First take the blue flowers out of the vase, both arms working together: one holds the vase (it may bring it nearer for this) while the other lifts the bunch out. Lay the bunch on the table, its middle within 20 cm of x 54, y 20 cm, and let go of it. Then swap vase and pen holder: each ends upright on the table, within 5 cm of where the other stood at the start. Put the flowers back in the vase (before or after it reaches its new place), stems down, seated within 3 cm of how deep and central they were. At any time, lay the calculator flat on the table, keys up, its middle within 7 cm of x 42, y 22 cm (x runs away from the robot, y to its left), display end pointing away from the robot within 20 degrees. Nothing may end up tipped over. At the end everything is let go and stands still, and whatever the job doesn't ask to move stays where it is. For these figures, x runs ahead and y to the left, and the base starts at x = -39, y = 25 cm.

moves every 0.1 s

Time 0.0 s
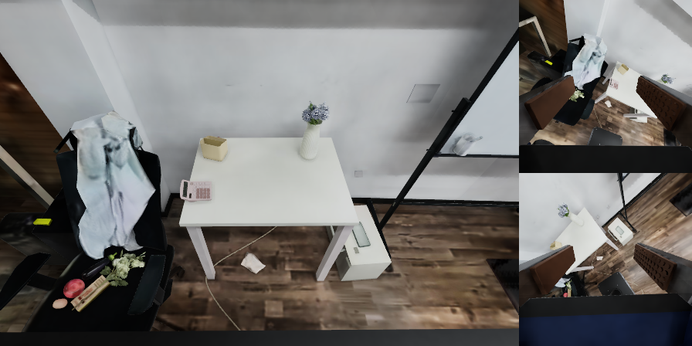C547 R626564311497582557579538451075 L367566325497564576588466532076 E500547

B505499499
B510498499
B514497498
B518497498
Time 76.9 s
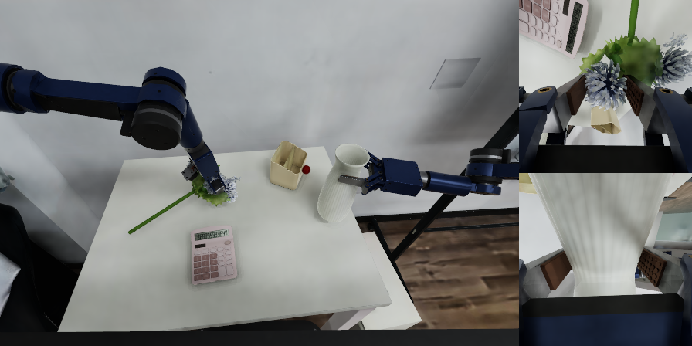C547 R549613359403500523477501403069 L470628357507597525442483579045 E500547

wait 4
B501503506
B501505511
B500508517
B500509518
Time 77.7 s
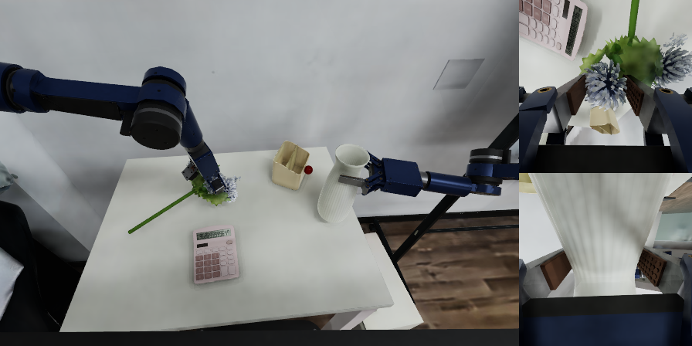C547 R548617360403500523477501403069 L468632358507597525442483580045 E500547

B500510520
B500510521
B500510521
B500510521
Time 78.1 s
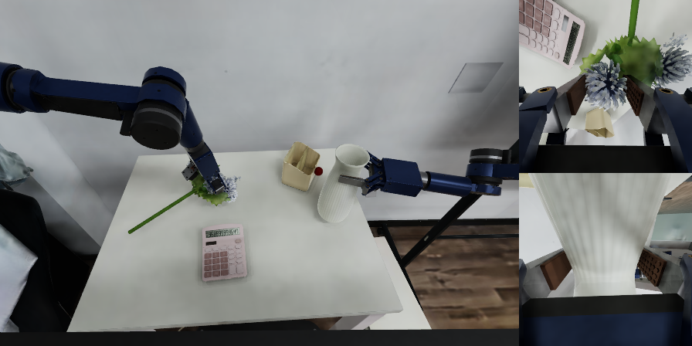C547 R549612361403500523477501403069 L470627359507597525442483579045 E500547

B500510521
B500510521
B500510521
B500510521
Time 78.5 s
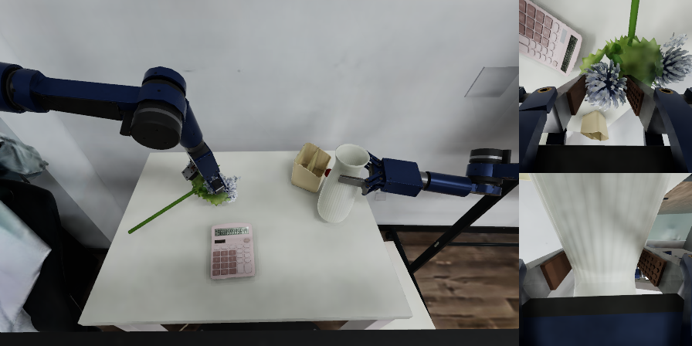C547 R547612360403500523477501403069 L468627358507597525442483580045 E500547

B500510521
B500510521
B500510521
B499510521
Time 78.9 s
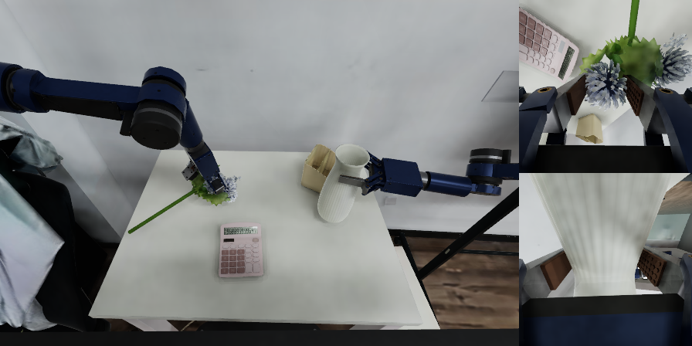C547 R547613361402500522478501402069 L468628359507597525441483579045 E500547

B499510521
B499510521
B499510521
B498510521
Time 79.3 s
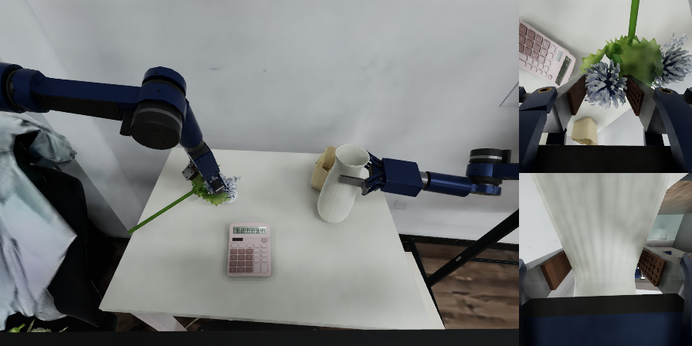C547 R546615361402500522478501402069 L467630358507597525441483579045 E500547

B498510520
B498510520
B498510520
B498510521
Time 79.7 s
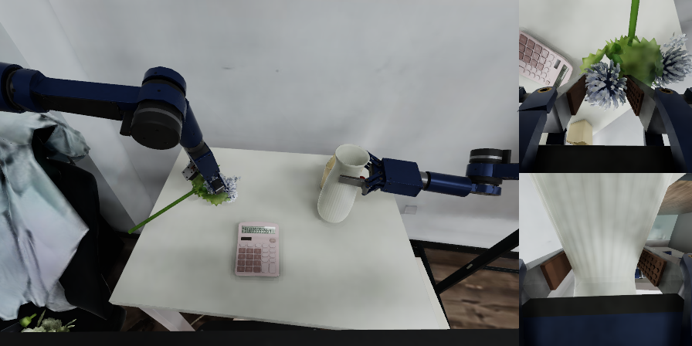C547 R546613365402500522478501402069 L466629362507597525441483579045 E500547

B498510521
B498510521
B498510521
B498510521
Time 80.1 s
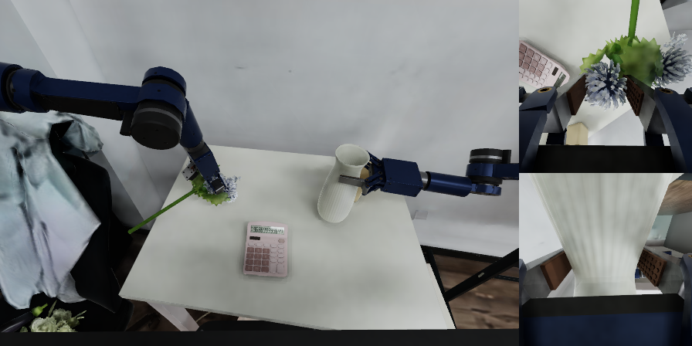C546 R543615363402500522478501402069 L464630360507597525441483579045 E500547

B498510521
B498510521
B498511521
B498511521
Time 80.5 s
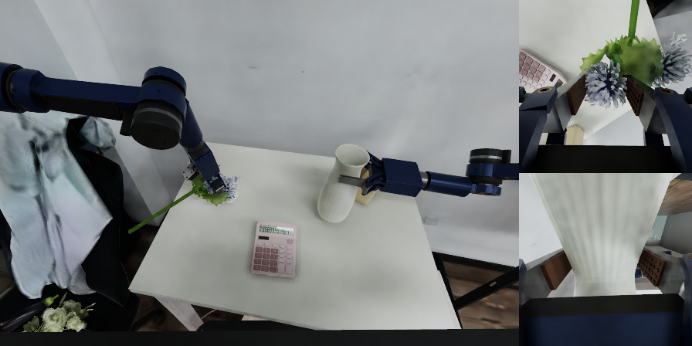C547 R548614359402500522478501402069 L468629356507597525441483579045 E500547

B498511521
B498510521
B498510520
B498510520
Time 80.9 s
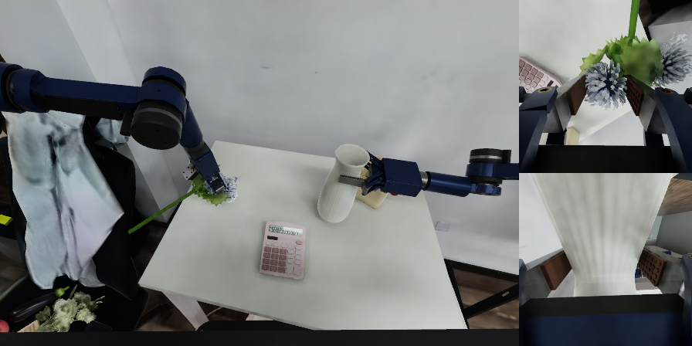C547 R550611365403500523477501403069 L470626362507597525442483579045 E500547

B498510520
B498510521
B498510521
B498510521
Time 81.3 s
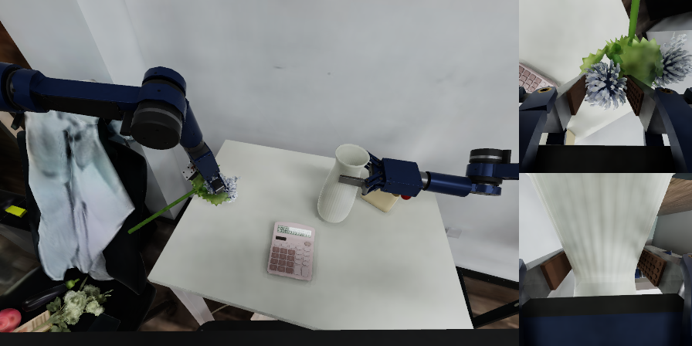C546 R548611365402500521479501402069 L469626362507597525441483579045 E500547

B498511521
B498511521
B498511521
B498510521
